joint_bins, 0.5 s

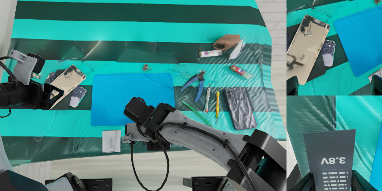R joints 52 97 54 -49 0 -38, 164 -20 25, -2 -1 -100, 100 -1 -2, 41. L joints 30 84 69 -66 33 46, 286 294 170, 39 -40 -83, -36 -90 26, 83. Camera 53 27 814, 31 -1 -95, -2 -100 0

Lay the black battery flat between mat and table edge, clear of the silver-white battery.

128 131 126 133 128 128 0 128 128 128 128 128 128 217
